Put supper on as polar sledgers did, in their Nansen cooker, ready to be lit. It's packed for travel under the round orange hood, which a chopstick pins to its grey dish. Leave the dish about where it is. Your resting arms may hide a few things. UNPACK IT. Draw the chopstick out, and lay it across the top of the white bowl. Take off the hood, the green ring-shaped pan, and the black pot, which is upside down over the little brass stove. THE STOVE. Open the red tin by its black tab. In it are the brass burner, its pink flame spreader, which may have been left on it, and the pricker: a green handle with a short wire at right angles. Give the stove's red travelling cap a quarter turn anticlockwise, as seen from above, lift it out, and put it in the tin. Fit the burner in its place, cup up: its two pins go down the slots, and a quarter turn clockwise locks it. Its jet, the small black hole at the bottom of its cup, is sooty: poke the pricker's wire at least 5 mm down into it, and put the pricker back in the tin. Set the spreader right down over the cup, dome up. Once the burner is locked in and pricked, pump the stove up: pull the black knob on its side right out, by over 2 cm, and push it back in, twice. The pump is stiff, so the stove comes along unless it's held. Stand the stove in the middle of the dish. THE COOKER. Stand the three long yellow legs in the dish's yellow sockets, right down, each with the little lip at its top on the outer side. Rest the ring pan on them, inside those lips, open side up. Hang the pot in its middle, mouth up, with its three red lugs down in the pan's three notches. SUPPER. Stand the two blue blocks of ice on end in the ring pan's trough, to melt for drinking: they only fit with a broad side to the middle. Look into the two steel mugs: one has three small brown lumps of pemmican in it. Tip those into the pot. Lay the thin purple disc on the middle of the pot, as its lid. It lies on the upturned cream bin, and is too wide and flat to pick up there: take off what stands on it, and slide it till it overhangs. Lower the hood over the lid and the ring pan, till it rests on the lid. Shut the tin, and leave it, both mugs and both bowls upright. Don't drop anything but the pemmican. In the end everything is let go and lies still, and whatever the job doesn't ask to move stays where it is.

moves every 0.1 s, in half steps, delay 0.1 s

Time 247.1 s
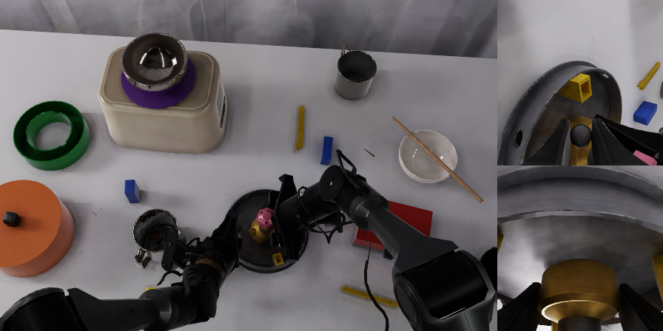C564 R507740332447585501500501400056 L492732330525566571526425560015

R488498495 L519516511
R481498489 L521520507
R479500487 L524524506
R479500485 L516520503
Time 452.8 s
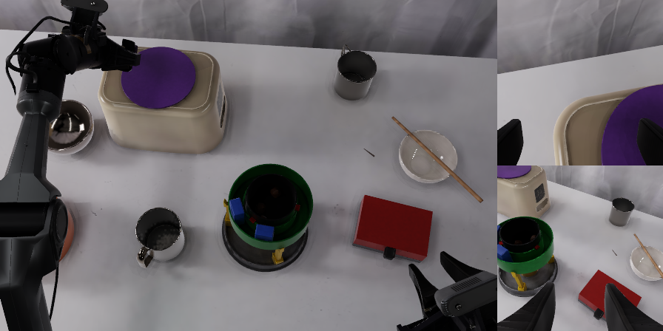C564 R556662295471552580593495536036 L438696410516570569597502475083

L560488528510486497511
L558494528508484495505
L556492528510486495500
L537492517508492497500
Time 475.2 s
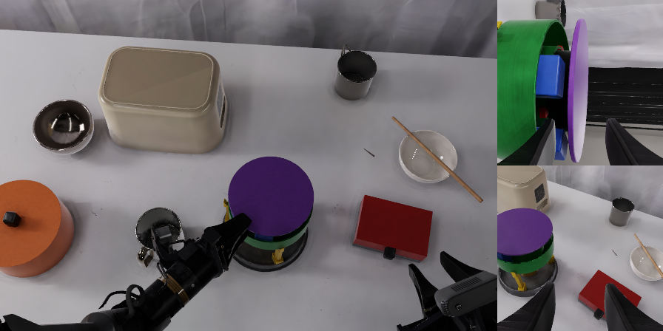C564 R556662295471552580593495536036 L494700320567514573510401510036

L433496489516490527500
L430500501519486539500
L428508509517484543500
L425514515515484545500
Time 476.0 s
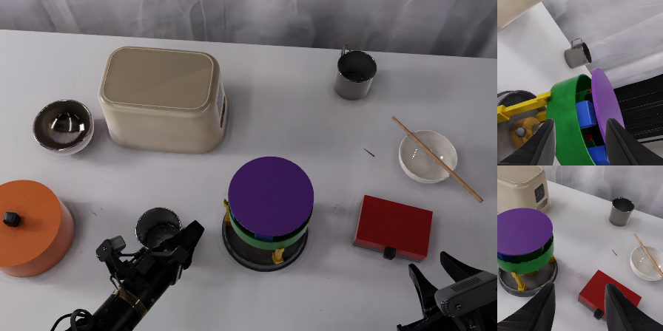C564 R556662295471552580593495536036 L472700320550525583551414495036

L421514511507486550500
L417516512503486548500
L415516512501486548500
L413516512497486548500
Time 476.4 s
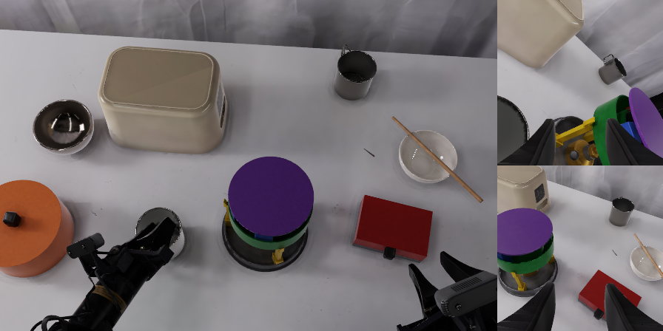C564 R556662295471552580593495536036 L459702322536533587573432496036

L415514512495488548500
L413510514493488547505
L413506514491488545505
L413506514487490543500
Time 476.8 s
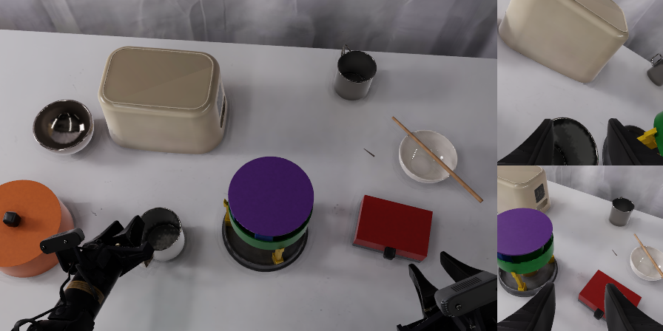C564 R556662295471552580593495536036 L445705324519544588589454503040

L413506514483492543500
L438504508488494529500
L438504508486496527500
L428506509482496527500
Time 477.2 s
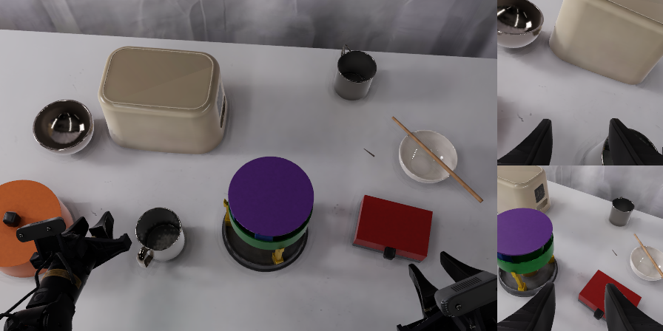C564 R556662295471552580593495536036 L433706326506553585596473510040

L435506511482498523500
L431508511479502521500
L424512509477504520500
L429510511479506515500
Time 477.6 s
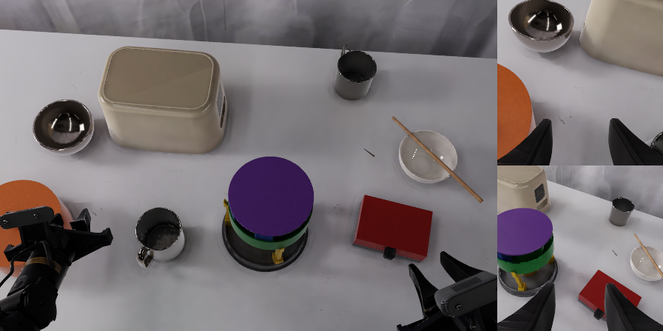C564 R556662295471552580593495536036 L421706328496562578599490513040

L429508513481510511500
L427510513480512507500
L433508511482512505500
L437506510488514503505
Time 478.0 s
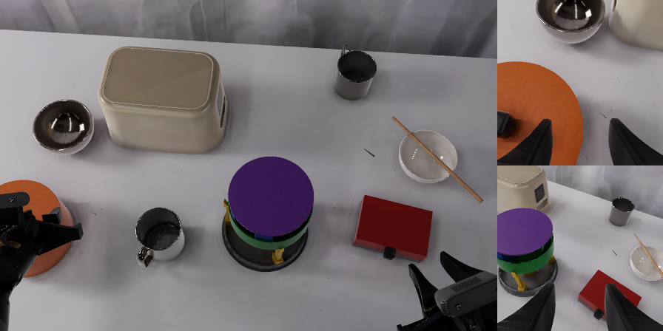C564 R556662295471552580593495536036 L408708330495571571600499508040

L441506510490514501505
L447506510494516498500
L457504509496514498500
L466506508498512496500
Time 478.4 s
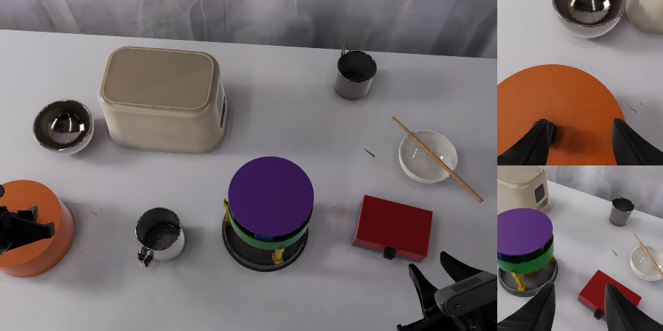C564 R556662295471552580593495536036 L398710331499574567600501500045

L474506506500510494500
L480506505502508494500
L484504505502506494500
L484504507502506496500
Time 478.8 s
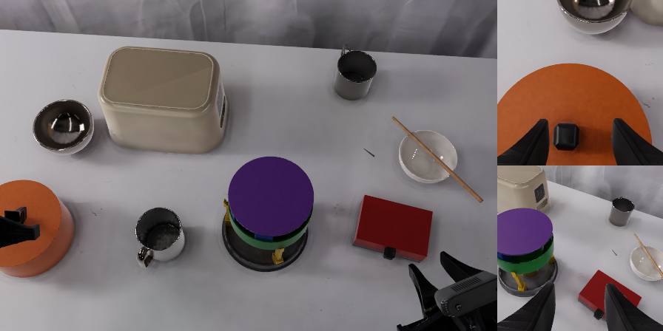C564 R556662295471552580593495536036 L394711331503575567600501494045

L484504507502504496500
L486504505504504494500
L488502505504504494500
L494498504504502494500
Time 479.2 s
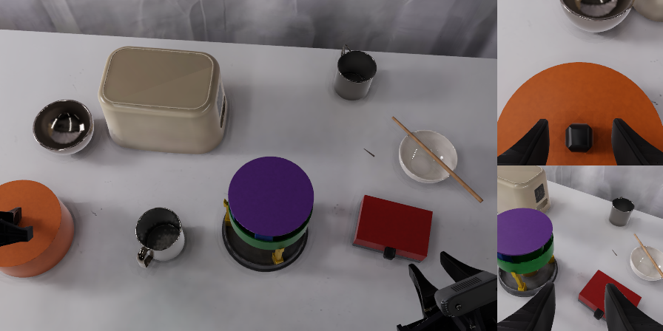C564 R556662295471552580593495536036 L391713332505574567600501491045

L498496504
L500496504502498494500
L502496504502498494500
L502496504502498494500
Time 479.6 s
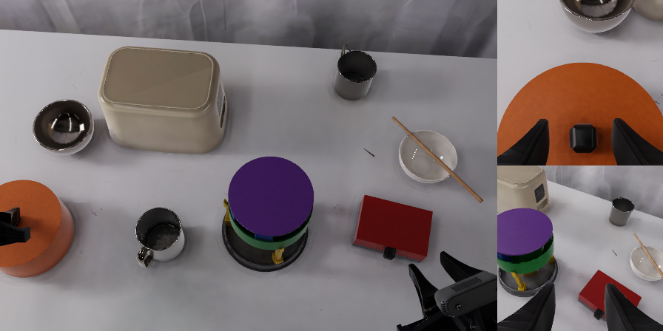C564 R556662295471552580593495536036 L391713332506574567599501490045

L502498504
L502498504502498494500
L502498502502498494500
L500496502502498494500
L502498502502498494500
L502498504502498494500
L502498504502498494500
L502498504502498494500
L502496502502498494500
L502496502502498494500
L500496502
L500498502
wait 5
